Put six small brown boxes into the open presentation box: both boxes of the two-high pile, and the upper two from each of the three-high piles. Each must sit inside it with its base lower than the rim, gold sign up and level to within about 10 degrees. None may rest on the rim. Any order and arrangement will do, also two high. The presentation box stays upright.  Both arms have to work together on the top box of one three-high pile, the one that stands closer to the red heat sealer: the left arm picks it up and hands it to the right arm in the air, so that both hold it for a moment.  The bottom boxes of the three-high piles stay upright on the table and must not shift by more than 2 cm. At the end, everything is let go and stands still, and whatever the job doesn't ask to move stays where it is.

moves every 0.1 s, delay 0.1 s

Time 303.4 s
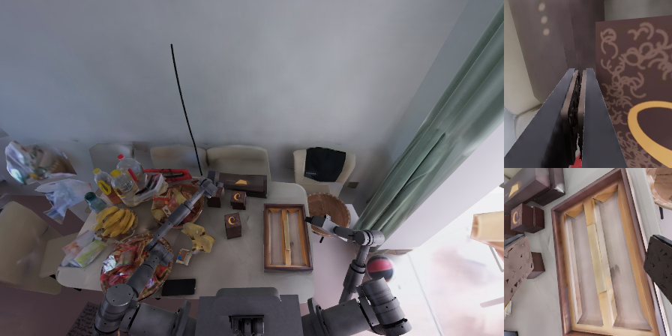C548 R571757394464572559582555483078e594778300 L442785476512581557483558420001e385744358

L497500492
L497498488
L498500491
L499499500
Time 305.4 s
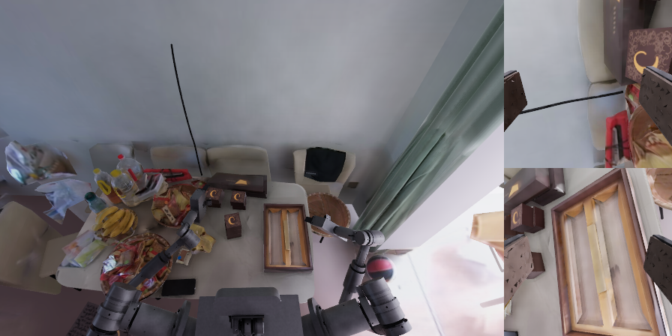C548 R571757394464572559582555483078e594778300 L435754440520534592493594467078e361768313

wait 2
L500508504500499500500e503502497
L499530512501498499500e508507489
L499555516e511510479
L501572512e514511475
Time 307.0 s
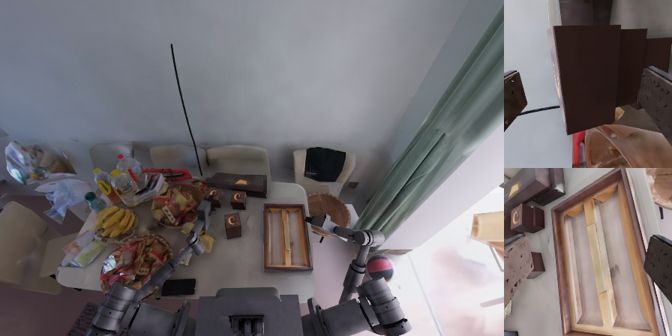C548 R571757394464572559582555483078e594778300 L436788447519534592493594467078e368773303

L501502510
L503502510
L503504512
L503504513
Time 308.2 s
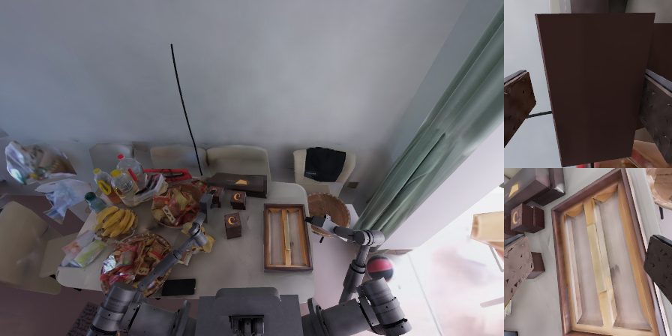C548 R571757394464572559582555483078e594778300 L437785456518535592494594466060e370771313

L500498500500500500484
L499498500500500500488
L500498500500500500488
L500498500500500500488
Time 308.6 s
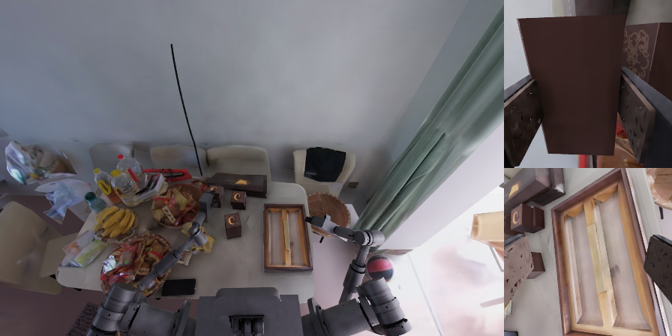C548 R571757394464572559582555483078e594778300 L437784456518534592494594466042e369771313

L500495500500500500491
L500494500500500500492
L500485501500500500492
L500476500500500500492
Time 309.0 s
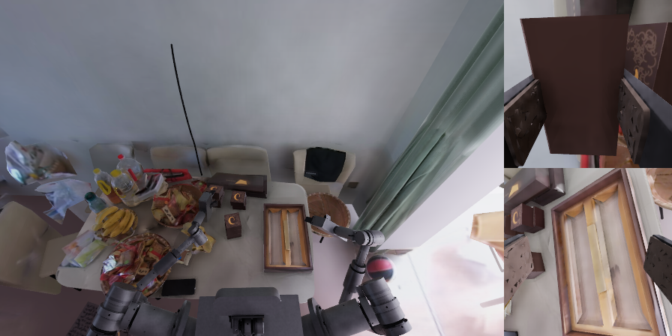C548 R571757394464572559582555483078e594778300 L437781456518535592494594466040e369770314

L500485500
L500496500
hold
hold
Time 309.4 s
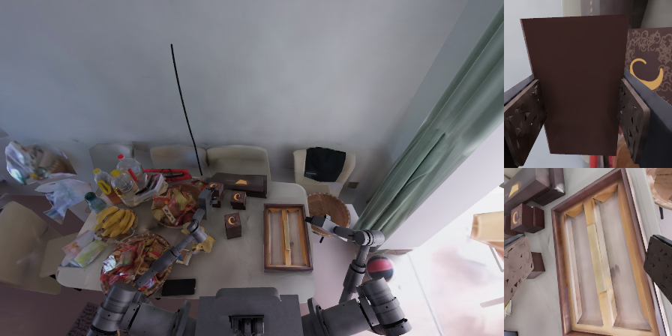C548 R571757394464572559582555483078e594778300 L437775456519534592494594467040e368770315

L514498491499502497490e502501497
L548492465496507487490e508506488
L580483436493512477490e515511477
L590472420490514472490e519513472
L578466423490513474490e518511474
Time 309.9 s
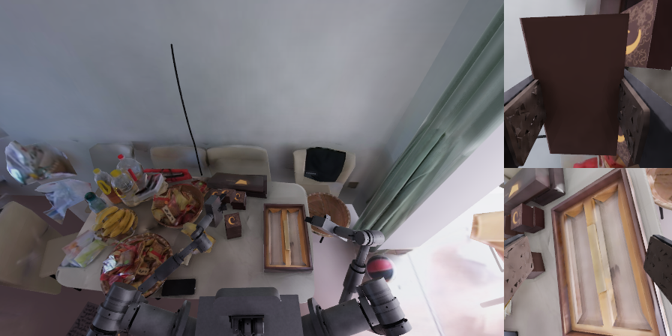C548 R571757394464572559582555483078e594778300 L461770438538534586512591459040e372772310

L548476449493509483490e512507482
L518489480497503493490e505503492
L502498496
hold
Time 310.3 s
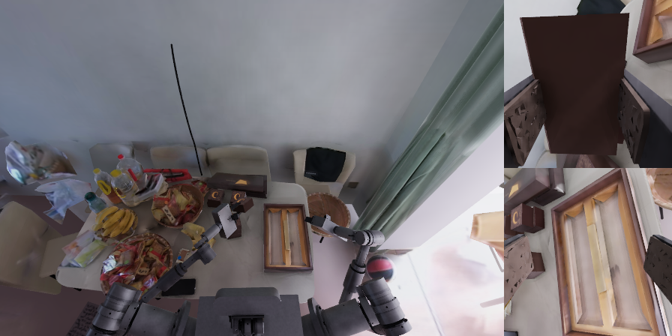C548 R571757394464572559582555483078e593778300 L479761420554530579526583451040e377775304

hold
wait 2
R494499503500500502500e499500501
R479498513500500507500e499499506
R460495524499499513500e500499513
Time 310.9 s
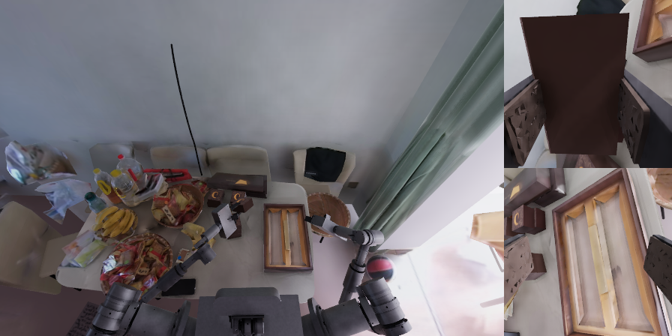C548 R569756396462571559580557482078e593778301 L479761420553530579526583451040e377775304

R443493531497497517500e501497521
R428492533495497521500e501496526
R419494532491498523500e501495527
R416496528488498523500e501494530
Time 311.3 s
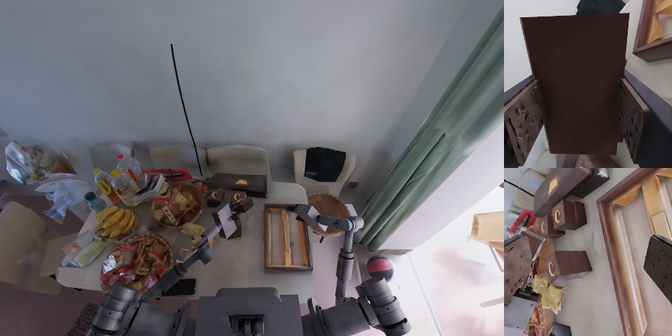C548 R542754408442561553561577479078e593776309 L479761420553530579526583451040e377775304

R417499523486499522500e501492530
R424503519483500520500e500492528
R434505514484501516500e500491527
R448508512485502512500e500492522
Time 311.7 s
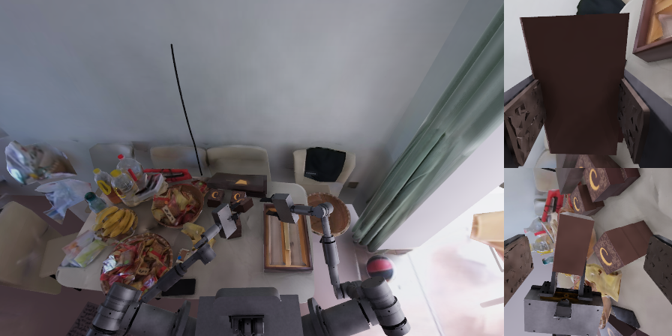C548 R508754417424551540534584459078e593773321 L479761420553530579526583451040e377775304

R462507508488502509500e500494517
R479505505493501505500e500496510
R493501503e500498504
hold
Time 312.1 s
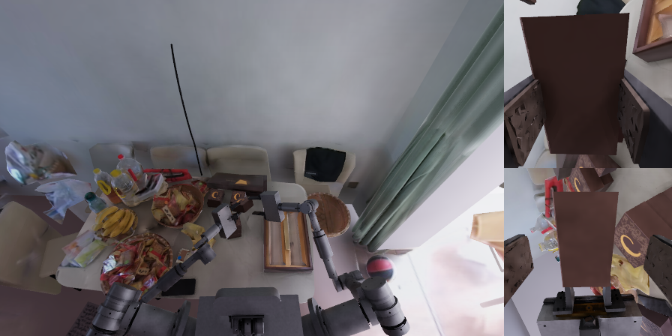C548 R495757420419548535524581446078e593771328 L479761420553530579526583451040e377775304

hold
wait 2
R496502502
R493504503501501499500
R493504503
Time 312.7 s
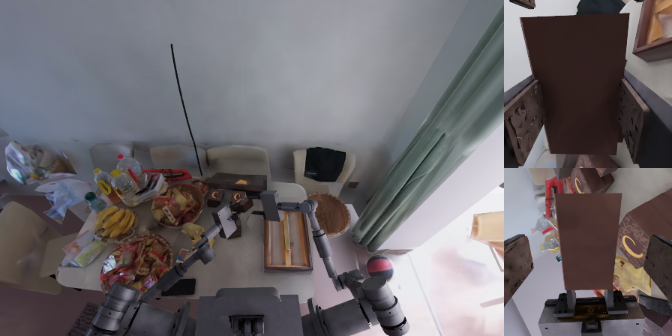C548 R494757421419548535524581446078e593771328 L479761420553530579526583451040e377775304

R494503503
R495502503501500499500
R495502503
R497502502
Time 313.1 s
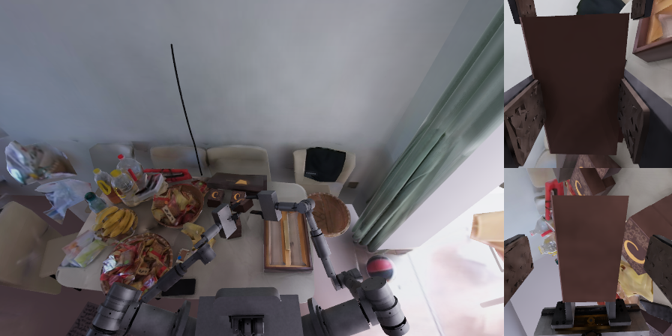C548 R492759422420548536525581446078e592771329 L479761420553530579526583451040e377775304

R497502501
R496502501
R496502502
R497501502
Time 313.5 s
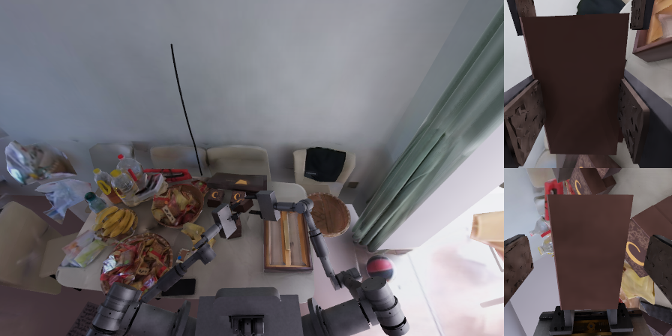C548 R490760423420548536524581446078e591770329 L479761420553530579526583451040e377775304

R497501501
R497502501
R497502501
R497502501
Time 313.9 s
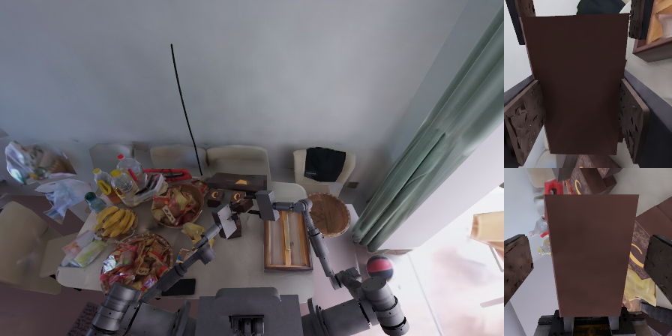C548 R489760424420548536524581446078e590770329 L479761420553530579526583451040e377775304

R497502501
R497502502
R498501502
R498501501
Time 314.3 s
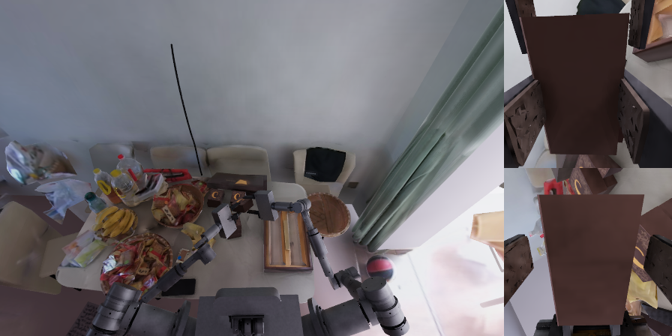C548 R488761424420548536524581446078e589770330 L479761420553530579526583451040e377775304

R497502501
R497502501
R499501501500500500460
R500500500500500500460
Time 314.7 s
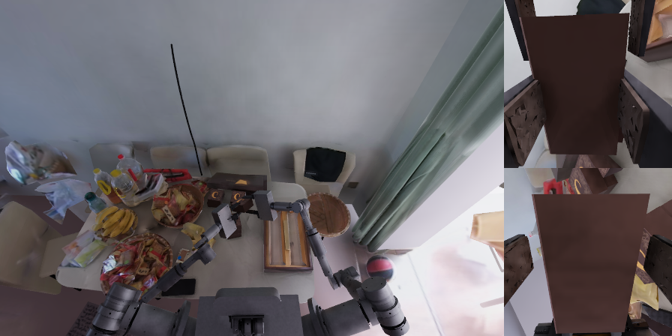C548 R487762425420548536524581446069e589770330 L479761420553530579526583451040e377775304

R500500500500500500473
R500500500500500500492
R500500500500500500493
R500500500500500500493
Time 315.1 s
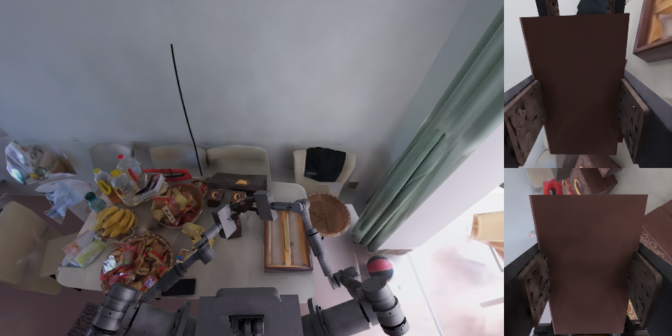C548 R487762425420548536525581447039e589770330 L479761420553530579526583451040e376775304

hold
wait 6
L499499499501500500539
L499497498500500500539
L498497497499500500523
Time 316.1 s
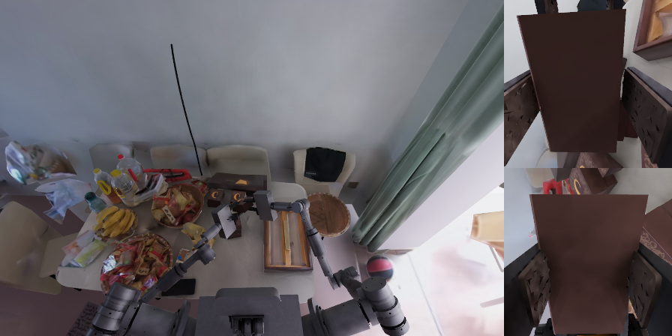C548 R486762425420548536524581446039e589770330 L478761420553530579525583451065e376775303

L498496497
L491491488
L485485478
L484479478
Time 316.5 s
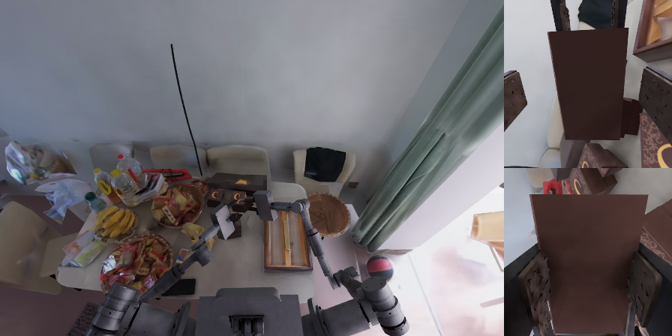C548 R486762425420548536524581446039e589770330 L476757416553530579525583451078e374775302

L486475480
L487474482500500499460
L487472482500500499460
L492486490500500500460
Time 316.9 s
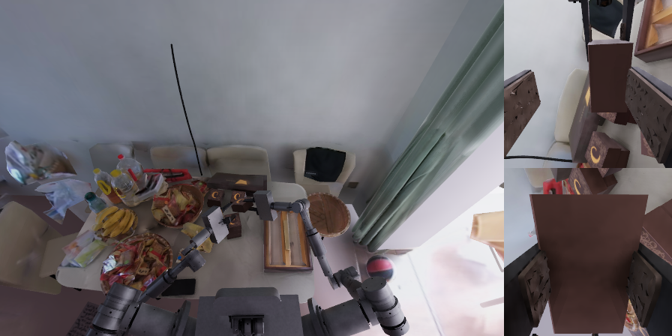C548 R486762425420548536524581446039e589770330 L470746407553530579526583451048e370774299

L499497498500500500468
L500500500499500499482
hold
hold
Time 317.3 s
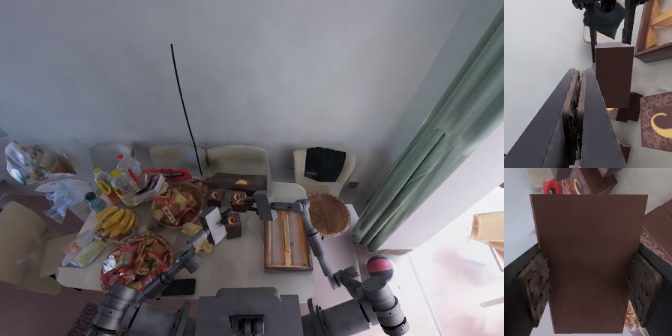C548 R486762425420548536524581446039e589770330 L469744405554530579525583451001e369774299

L500500500500499500505
R504503501500501498490e502500500 L500501500500500500505
R516513503498505495490e507501498
R532525506496510491490e513503494
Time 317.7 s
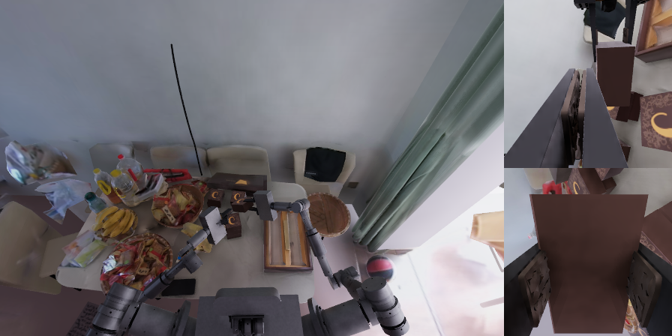C548 R488763425422550537525580446039e590770329 L469744405554530579525583451001e369774299

R547532508495515488490e519504492
R562537509494520485490e524505490
R573536509495523484490e526504488
R582531508497526485490e528504485
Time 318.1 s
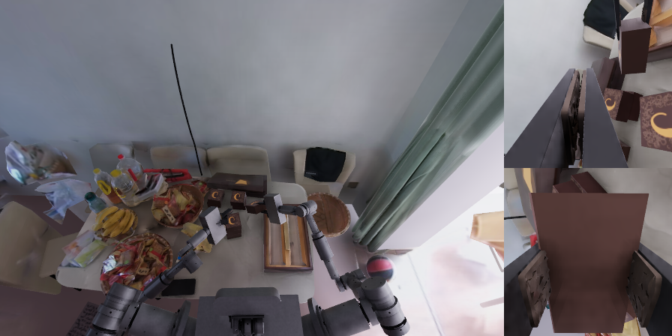C548 R509776429444566550524571433039e597772327 L469744405554530579525583451001e369774300

R585523506499528486490e529503484
R583515503501527488490e527502485
R578507500503525490490e525501485
R565501497504522492490e521500487
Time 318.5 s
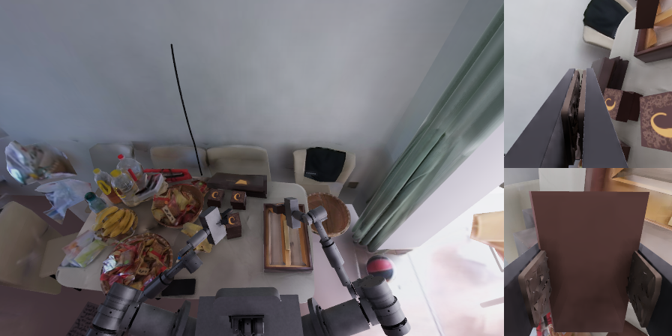C548 R545785432482574565508567426039e609773321 L469744405554530579525583451001e369774300

R548498497504516494490e515500491
R528498497502509497490e509500494
R510499499501503499490e503500498
hold
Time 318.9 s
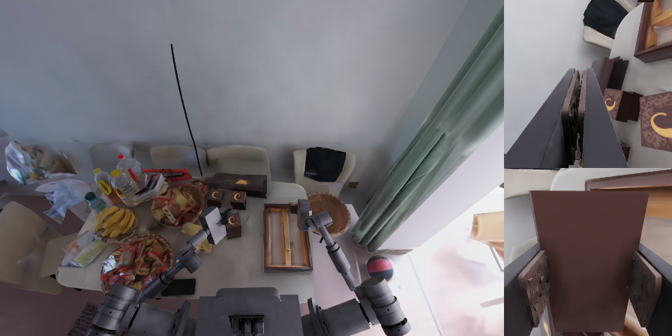C548 R562784431501571570498570429039e615773317 L469744405554530579525583451001e369774300

hold
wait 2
L503503500498500500500e502500504
L510512499495500501500e504499514
L519523498490501503500e505496527
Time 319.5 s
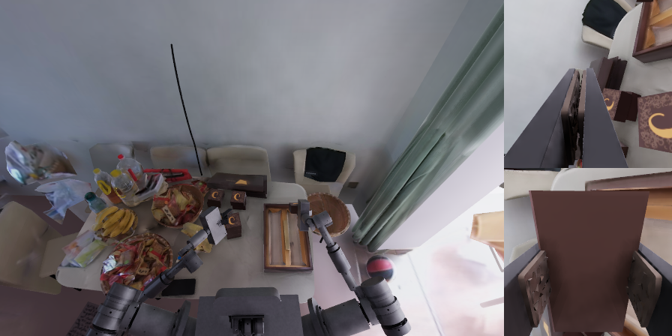C548 R563784431501571570498570429039e615773317 L470745405554532578526582449001e370773302

L524532497486502506500e508492541
L524536497484500508500e510488550
L519538497483498511500e513482555
L512537498484496515500e516476559
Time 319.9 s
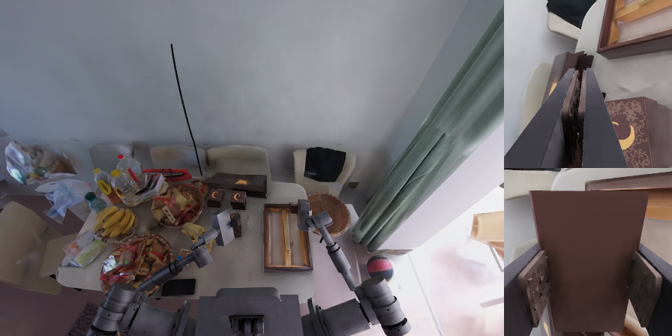C548 R563784431501571570498570429039e615773317 L479761404549554568519570431001e373769319

L501533501486492517500e518471559
L490524505488489518500e519466557
L480513509491488519500e520463553
L474501512495487519500e520462546
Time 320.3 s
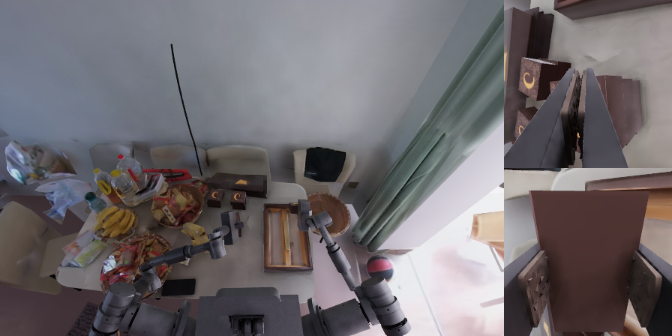C548 R563784431501571570498570429039e615773317 L477775404524578558514557419001e380757342

L472494512497486517500e519463538
L475488511499487514500e516467530
L481486509501490511500e513474522
L488489506501494506500e508485512
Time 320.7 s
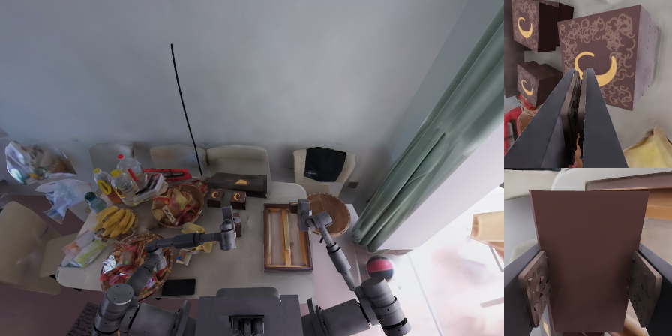C548 R563784431501571570498570429039e615773317 L466773409493583556517556419001e386744357

L496495502e503494504
hold
hold
hold
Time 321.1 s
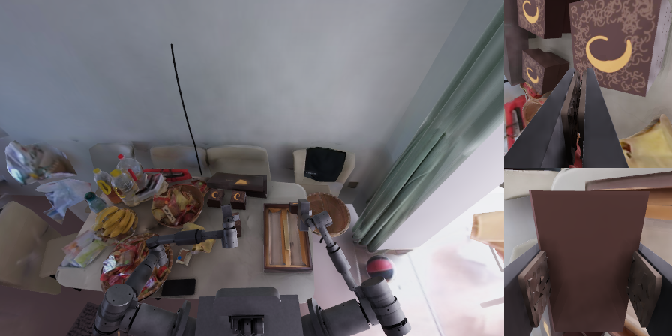C548 R563784431501571570498570429039e615773317 L463772410488582556518557420001e387740360

hold
R500506500 L497503500
R500512500 L494505500
R500514499 L492507500
R500515499 L492507500
R500514499 L491507500
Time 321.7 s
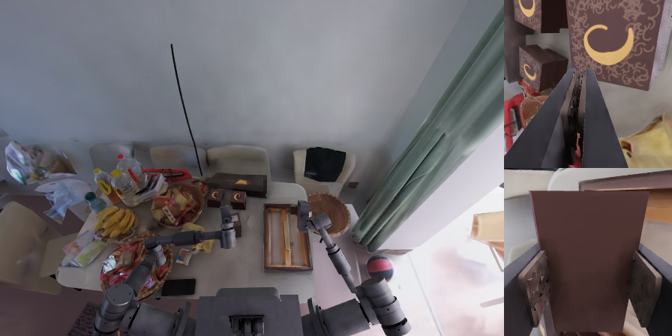C548 R563788431501571571498571429039e616773315 L461774410488582556518557420001e385741359

R500514500 L492507501
R500514500 L492507500500499500500
R500514499 L492506500
R499514499 L492507500
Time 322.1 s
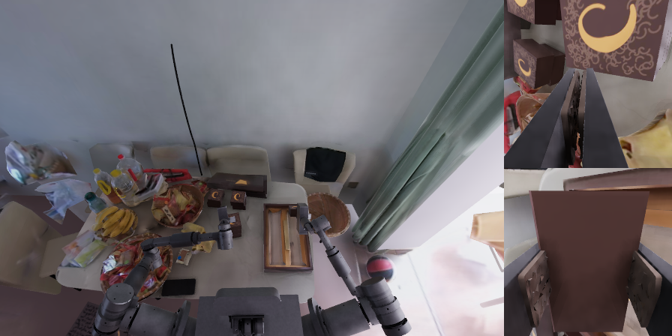C548 R563794431501571571498571429039e616774312 L457776410488582556518557420001e381742357

R500514500 L491507500
R500514500 L492507500
R500514499 L492507500
R500508500499500500540 L495510501
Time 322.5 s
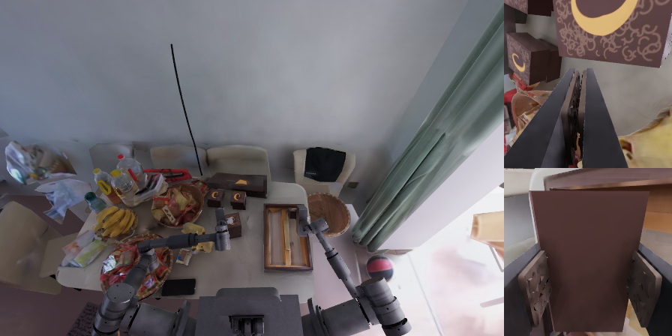C548 R563800431501571571498571429039e616774310 L454779410487582556519557420001e378743356

R500503500499500500540 L497513502
R500501500500500500525 L498513502
L498514502
R500501500 L499509501
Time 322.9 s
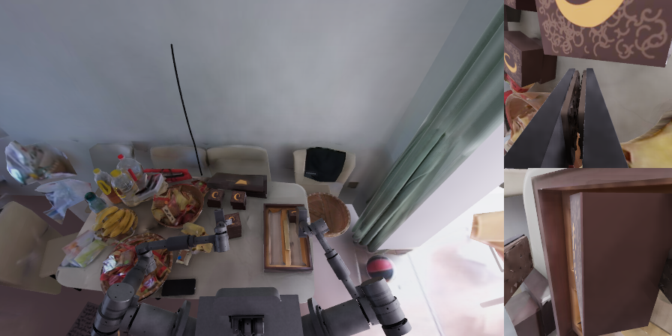C548 R563802431501571570498570429078e616775309 L453784410488582556518557420001e376745354

R500504499 L499509501
R500507497 L499512503
R500508496 L498514502
R500508496 L498514502
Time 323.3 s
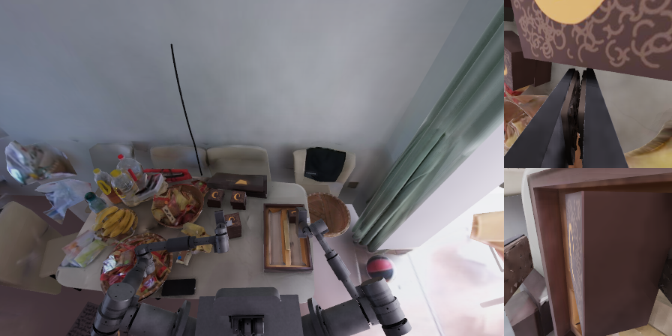C548 R563804430501571570498570429078e616775308 L452789411488582556518557420001e375746353

R499505497 L499509501
R499504493 L504503501
R500505489 L508500502
R500506488 L509500502
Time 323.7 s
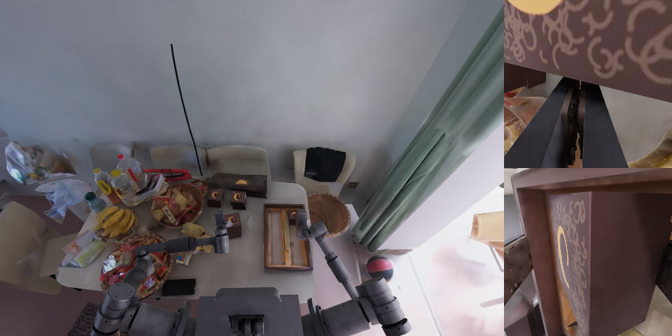C548 R563807428502571570498570429078e617775306 L452792412487582556518557420001e375747352

R499500488498501500500 L508500502
R499494488497501500500 L508500501
R500492489496500500500 L508500501
R500494491497500500500 L507500501
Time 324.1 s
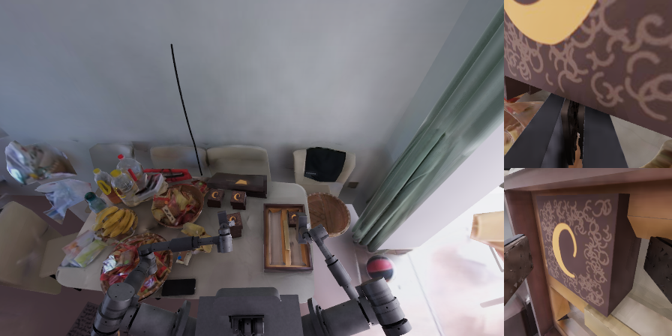C548 R563806422502574568498568426078e617775303 L456792413487582556518557420001e378746353

R499492494498500500500 L505499501
R499489494497500500500 L505500501
R499487495497500500500 L505500501
R500487495497500500500 L505500501
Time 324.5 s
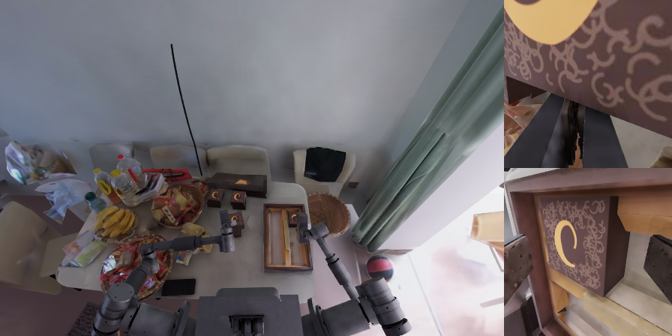C548 R563803419502577564497564423078e616775305 L458792414487582556518557420001e380746354

R500487495497500501500 L504500501
R499487495497500501500 L504500501
R499492497 L503500500
R500497499 L498497499
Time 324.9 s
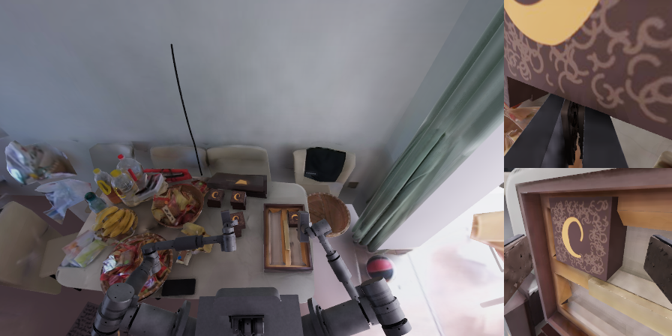C548 R563797417502579561497561421078e615775308 L460792414487582556518557420001e382746354

L494494498
R493486500501495501500 L495488499
R487472501502491502500 L497483500
R481475501503487503500 L498482500
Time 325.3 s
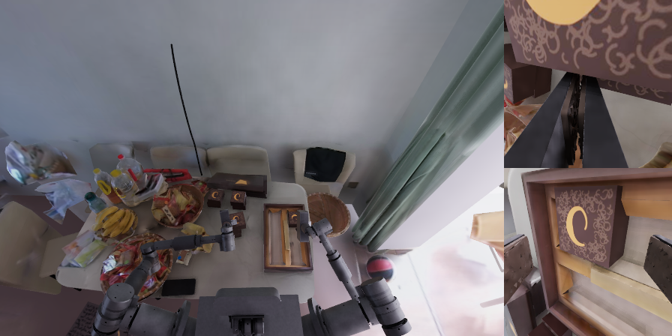C548 R560793417498579561500561421078e616775309 L459789413488582556518557420001e381745355

R476481502504484504500 L498483500
R475483501504484505500 L498484500
R475483501504484505500 L499484500
R475483501504483505500 L499484500
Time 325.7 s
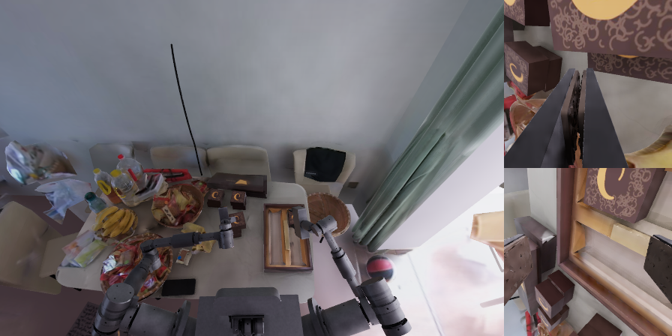C548 R549784417478574563514566427078e619773312 L458781413488582556518557420001e381743357

R475483501504483505500 L498484500
R474483501504483505500 L498484500
R475483501504483505500 L499484499
R475482501504483505500 L496483499
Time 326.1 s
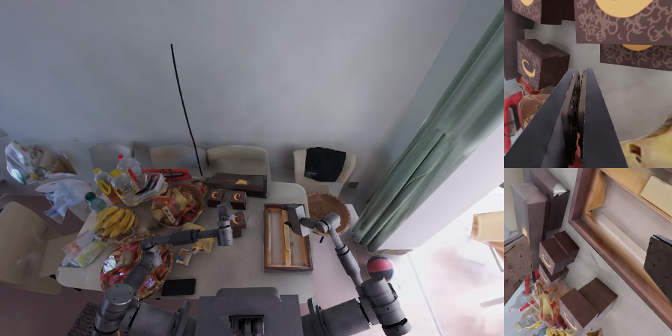C548 R538777417456568558528572436078e623771314 L457775413488582556518557420001e381741358

R475482501504484505500 L494483499
R475482501504484505500 L493484499
R475483500504483505500 L493484499
R474482500503483505500 L492484499
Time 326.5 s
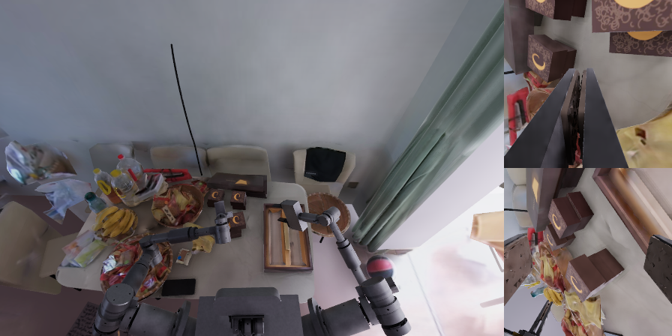C548 R527769417437561548537578450078e625769320 L455768413488582556518557420001e380739360

R474482501503483505500 L492484499
R474482501504483505500 L493484498
R475482501504484505500 L493484498
R474481500504483505500 L492484499
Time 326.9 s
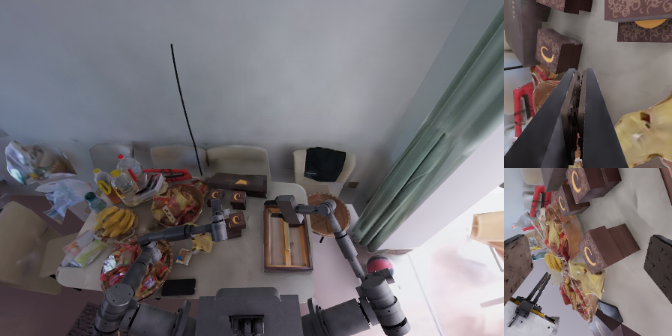C548 R517761418422553534542584465078e622766329 L451761412488582556518557420001e379737361

R474481500504483505500 L492483499
R474482500504483505500 L493483499
R474482500504483505500 L493484499
R474481500504483505500 L493484498
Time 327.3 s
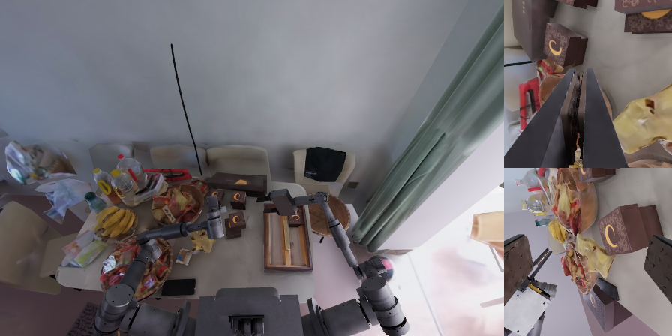C548 R506754418412546515543588481078e615762339 L448754411488582556518557420001e378734363

R474481500504483505500 L492484498
R474481500504483505500 L492484499
R474481500504483505500 L493484499
R474481500504483505500 L493483499
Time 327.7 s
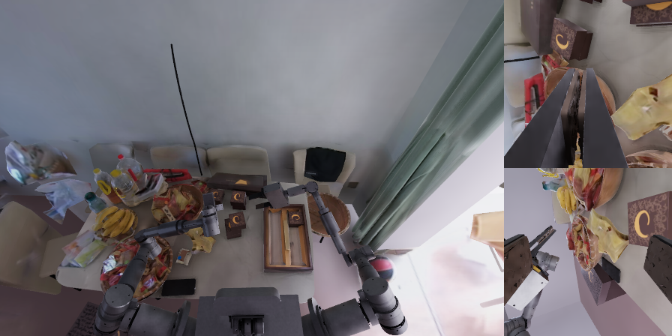C548 R495746418408539494539592498078e605756351 L445747410488582556518557420001e377732364

R474481500504483504500 L492483499
R485489500501491502500 L496491499
R495495500 L500498500
hold
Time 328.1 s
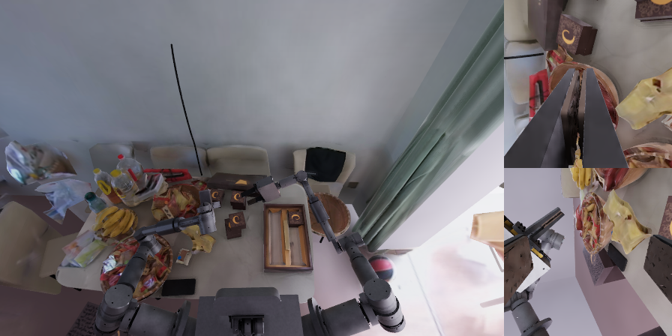C548 R487740418409534478533594509078e595748360 L442742410488582556519557420001e377730365

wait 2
R500509502e499502498
R499534506e497507494
R498564507500500501500e495513488
R498584503e493517484
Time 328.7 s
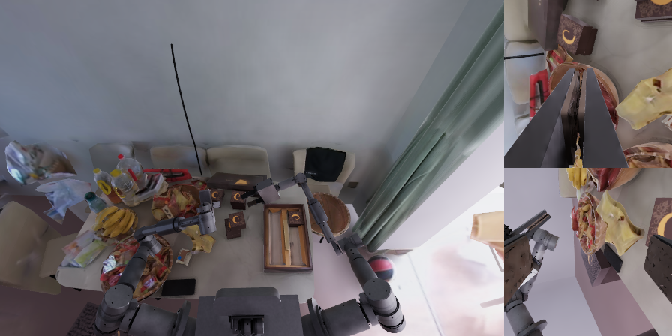C548 R487750419409534478533594509078e594750358 L442741410488582556519557420001e377730365

R500589497e492517483
R502577493e493514485
R502550493e496509491
R500519496e498504496
